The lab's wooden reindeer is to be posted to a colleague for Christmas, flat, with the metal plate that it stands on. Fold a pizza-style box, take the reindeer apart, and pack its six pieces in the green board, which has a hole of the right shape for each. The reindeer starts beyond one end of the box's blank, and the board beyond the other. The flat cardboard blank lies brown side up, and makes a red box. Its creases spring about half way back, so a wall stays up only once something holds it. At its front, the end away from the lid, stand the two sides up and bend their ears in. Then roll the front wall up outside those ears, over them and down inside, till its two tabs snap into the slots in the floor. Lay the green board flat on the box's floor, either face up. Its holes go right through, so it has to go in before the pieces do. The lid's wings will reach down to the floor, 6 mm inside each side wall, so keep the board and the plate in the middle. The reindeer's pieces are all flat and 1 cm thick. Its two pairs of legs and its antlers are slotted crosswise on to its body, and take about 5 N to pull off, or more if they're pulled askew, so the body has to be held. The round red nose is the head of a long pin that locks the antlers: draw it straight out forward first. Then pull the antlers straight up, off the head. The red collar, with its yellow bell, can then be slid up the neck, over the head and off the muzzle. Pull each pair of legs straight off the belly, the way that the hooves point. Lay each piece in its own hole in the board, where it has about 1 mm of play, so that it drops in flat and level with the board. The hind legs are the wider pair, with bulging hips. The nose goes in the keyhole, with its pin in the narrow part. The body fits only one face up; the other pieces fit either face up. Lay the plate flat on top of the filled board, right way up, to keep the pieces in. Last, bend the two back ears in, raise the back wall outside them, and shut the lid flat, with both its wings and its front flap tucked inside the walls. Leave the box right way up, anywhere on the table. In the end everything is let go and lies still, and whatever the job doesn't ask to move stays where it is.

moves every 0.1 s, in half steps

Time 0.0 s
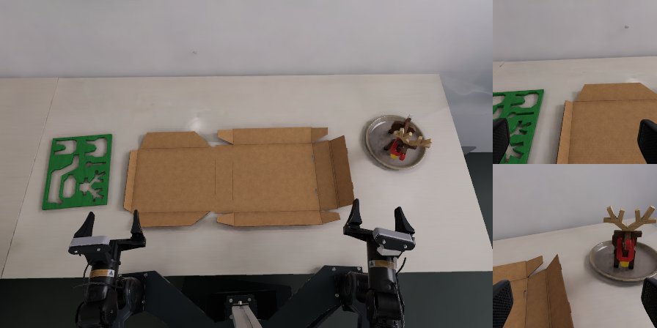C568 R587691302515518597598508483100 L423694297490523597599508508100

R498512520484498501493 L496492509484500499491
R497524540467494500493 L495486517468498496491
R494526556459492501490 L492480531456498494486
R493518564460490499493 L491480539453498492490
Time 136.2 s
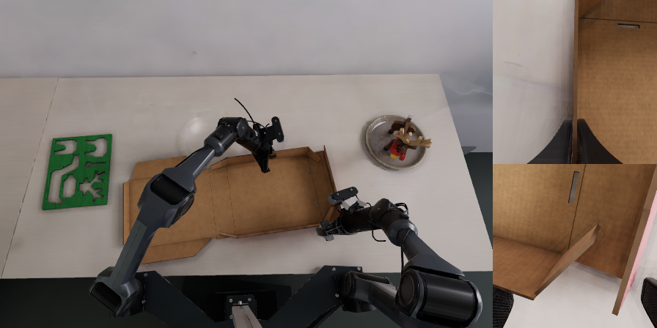C568 R570735298470595505590526536099 L528734354553585502515493401003

R494502535488480508500
R489502527493486505500
R487502518495492503500
R481502513
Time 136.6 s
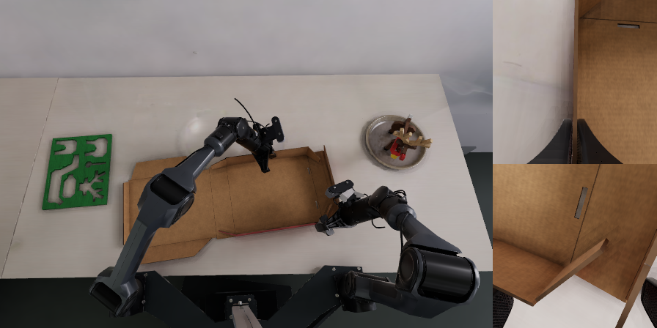C568 R568735300467594499586530542099 L527734354553585502515493401003

R478500510
R484500511
R490500512
R488496512505500495500
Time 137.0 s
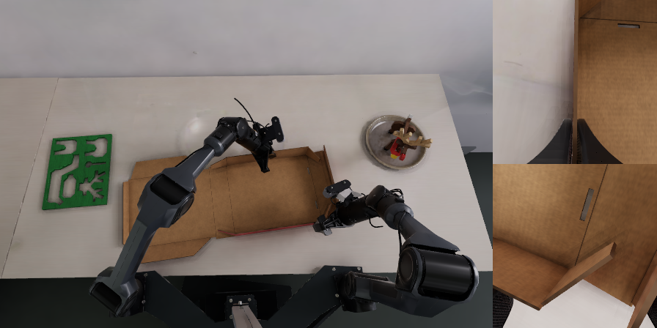C568 R567735300468595498586530542100 L527734354553585502515493401003

R484492511508500489500
R480490511511498486500
R480488509511500484500
R480488509511500484500
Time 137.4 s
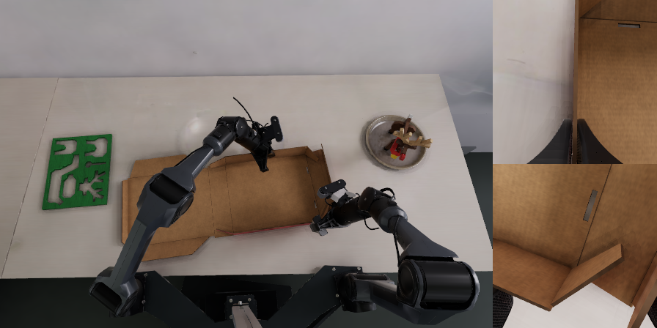C568 R565734300475597501588522543100 L527734354553585502515494401003

R479488506511500486500 L503502496
R479488506510500488500 L505502497
R478490508510500490500 L505502497
R482492509507500493500 L503500496
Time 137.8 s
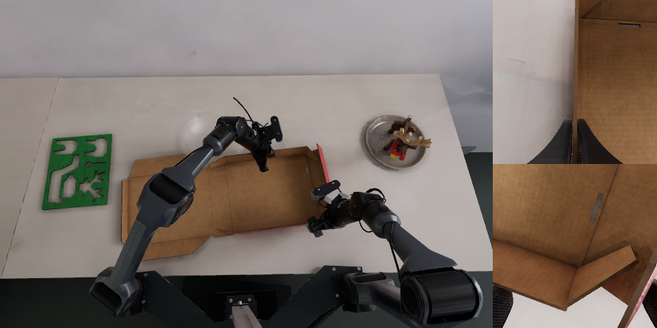C568 R563732300483598504589513544100 L526734354553585503514494401003

R486496508507500497500 L503500496
R488496508 L505502497
R488498510 L505502497
R488498508 L505500497
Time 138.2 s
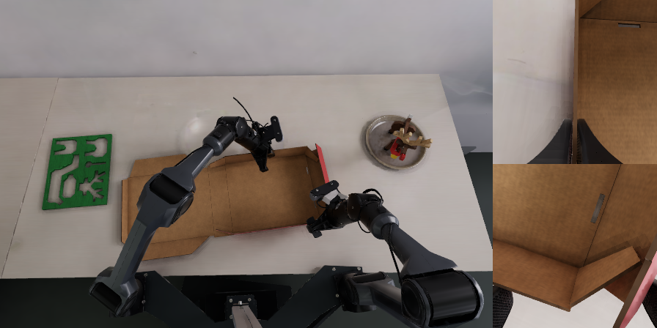C568 R563732300484599505589512544100 L526734354553585503514494401003

R490498510 L505500497
R490498510 L505500497
R490498508 L505500497
R490498510 L505500497
R490498510 L505500497
R490498508 L505500497
R490498508 L505500497
R490498510 L505500497
R490498510 L505500497
R482496509507506497500 L505502497
R474492510507512493500 L505500497
R468490509510512490500 L505500497
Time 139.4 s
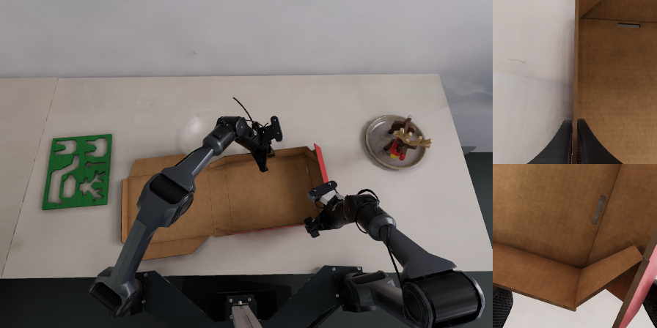C568 R562732300488599507590508542100 L526734354553585503514494401003

R464488508510510490500 L505502497
R464490508510508492500 L505502497
R466492508507506495500 L505500497
R468492509507504497500 L505500495
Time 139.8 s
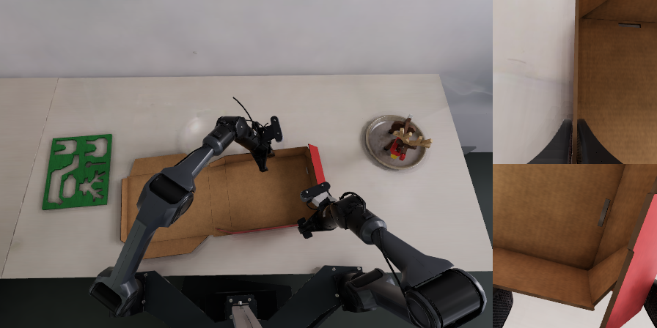C568 R559731300495599510592501540100 L526734355553585503514494401003

R468492509 L505502495
R466494508 L505502495
R466496510 L505502495
R472496511 L505500495
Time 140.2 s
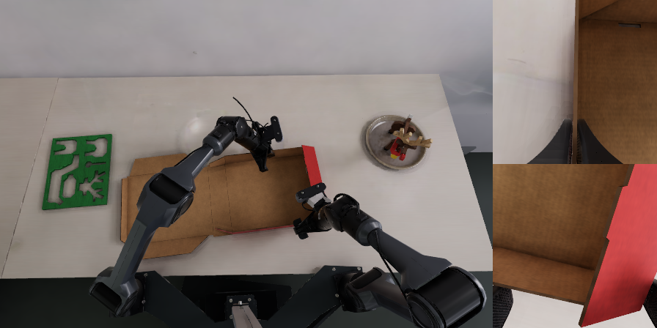C568 R556730299497599511592499539100 L526734355553585503514494401003

R477498512 L505500495
R481500513 L505502495
R481498513 L505502495
R481498513 L505500495
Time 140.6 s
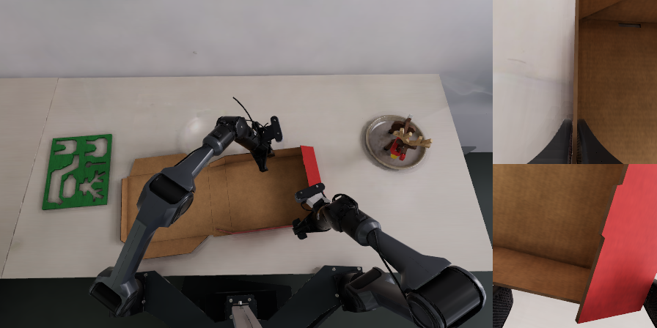C568 R556730299497599510592499539100 L526734355553585503514494401003

R481498513 L505502495
R483498513 L505502495
R483498513 L505500495
R485498514 L505500495
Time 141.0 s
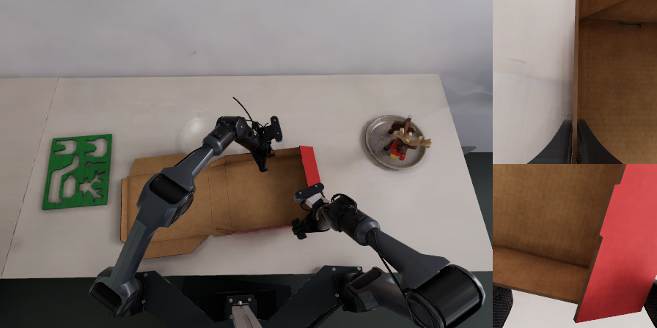C568 R555730299497599510592499539100 L526734355553585503514494401003

R487498514 L505502495
R487498514503502505500 L505502495
R488498512503502505500 L505500495
R488498512506502503500 L505500495
R487498514506502503500 L505502495
R488498512505502505500 L505502495
R487496514 L505502495
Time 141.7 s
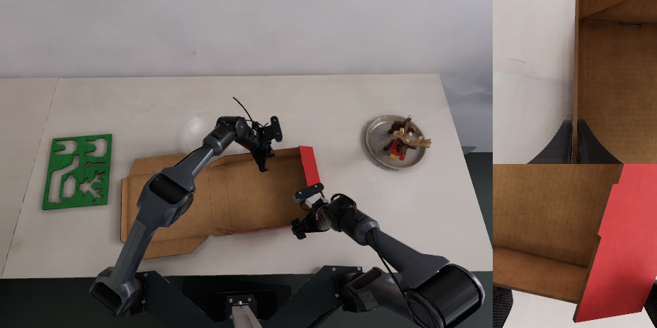C568 R555730299497599510592499539100 L526734355553585503514494401003

R487498514 L505500495
R489498514 L505502495
R486498512 L505502495
R484498509 L505500495
R482498509 L505502495
R481498507 L505502495
R482498509 L505498495498498500514
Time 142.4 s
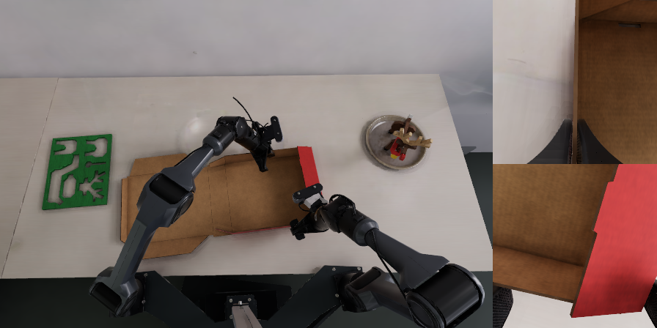C568 R554730299496599510592500539100 L526734354552585502514494401004

R486498510 L505496493498498500505
R488498510 L506492491
R492498511 L514464499505504495500
R492498511 L518450499507504493508
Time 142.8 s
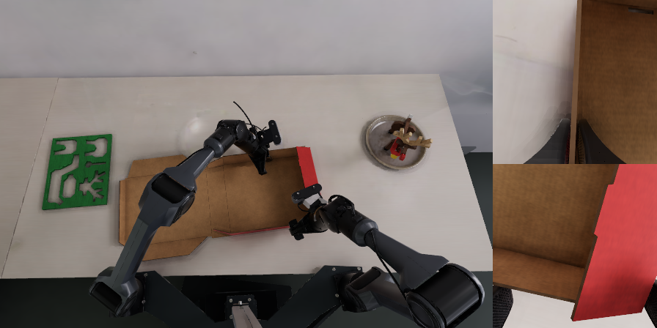C568 R553730298496599511592500539100 L525740353550587500518490402007

R492498511 L518448499507504493508
R492498511 L518448499508506491505
R492498511 L518448501510506492500
R492498511 L518448501510506492500
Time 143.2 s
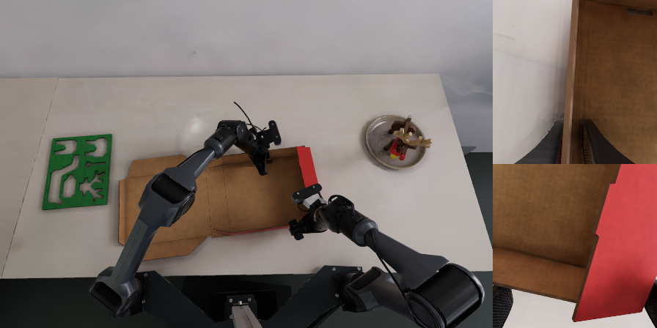C568 R553730298495599511592500539100 L525740353549587500518490402013

R494498509 L518448503510506492500
R494498509 L518448503510506492500
R494498509 L520448504510506492500
R494498509 L520448504510506492500
R494498509 L520448504510506492500
R494498509 L520448504510506492500
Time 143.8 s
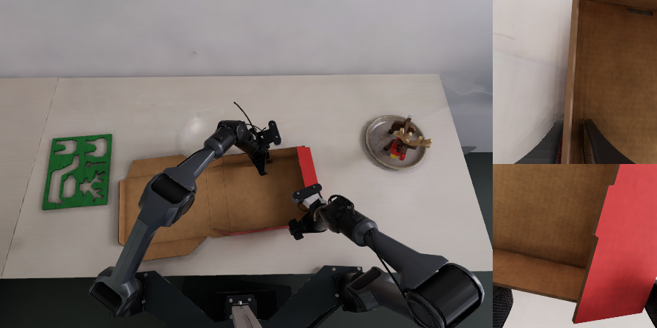C568 R553730299495599511593500538100 L524740353549587500519490402013

R495498507 L520448504510506492500
R497498506 L518450503510506492500
R497498504 L518456503507506493500
R499496504 L514466500505504495500
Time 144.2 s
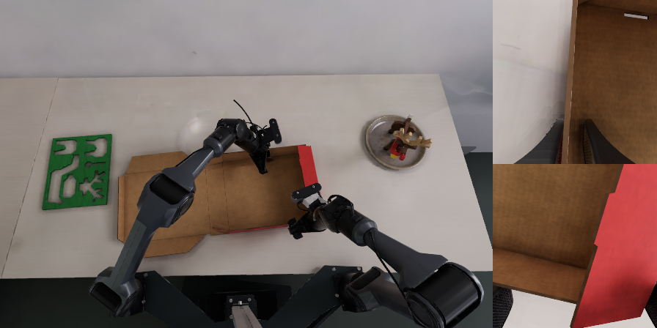C568 R552730299495599512593500538100 L525737353550586502517492402014

R499498504 L513476498503504494500
R499498504 L513478498503502494500
R499496504 L513478498503502496500
R499496504 L513478498
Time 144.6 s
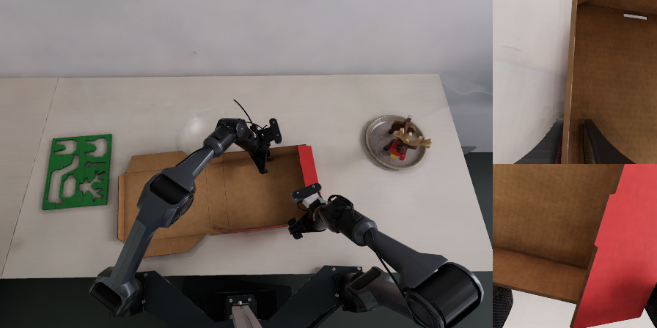C568 R552730299495599512593500538100 L525736353550586502517492402014

R499498504 L513480498
R499498504 L513480498503502494500
R499496504 L513478498503502494500
R499496504 L513480498
R499498504 L513480498
R499498504 L513480498
R499496504 L513480498
R499496504 L512480500503502496495
R500498502 L512480502503502496495
L511482506501502496488
R499496504 L511484506501502496491
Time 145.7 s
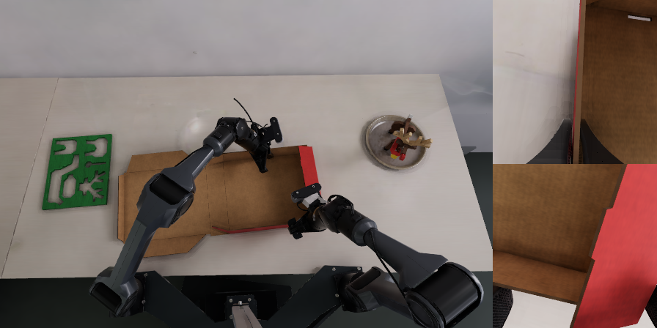C568 R552730299495599512593500538100 L526735354551586502515494401003

L508488503
L508492503
L508496503501496496500
L508502503501494496498
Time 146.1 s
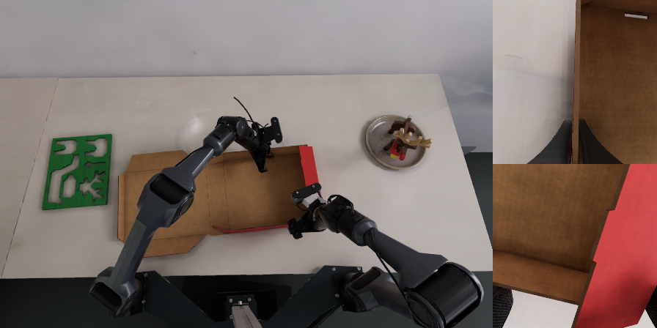C568 R552730299495599512593500538100 L525735354551586502513494401003

R499498504500502498500 L509506504503494496498
R499498504500506500500 L510506502503494496498
R499498504500508500500 L512504502505496497498
R499498504500510500500 L514504502505496497498
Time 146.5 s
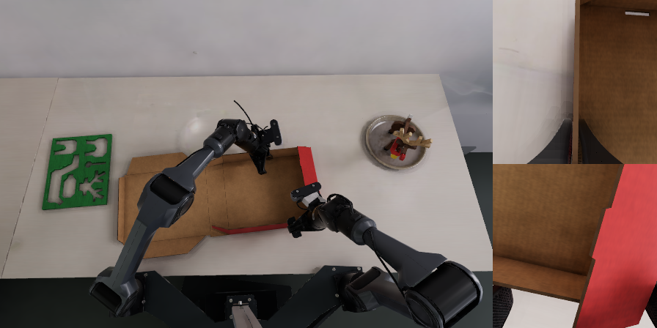C568 R552730300495599512593501536100 L525737354550587503513496401003

R500498502500510500500 L514498502505496497498
R500498502500506498500 L514496502503496496498
L514492502503494496498
L511492504501494496498
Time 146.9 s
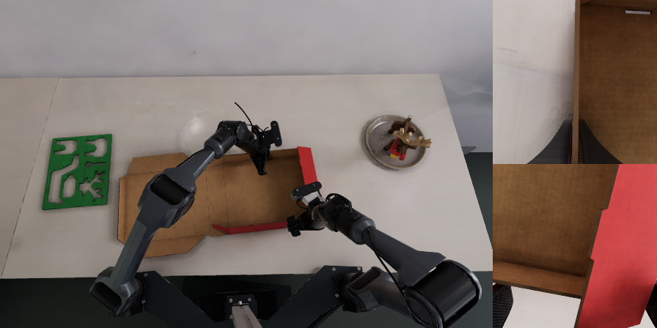C568 R552730300495599512594500533100 L525738354550587504512497401003

L512490502501494496498
L512490502501494496498
L512490502501494496498
L512492502501494496498
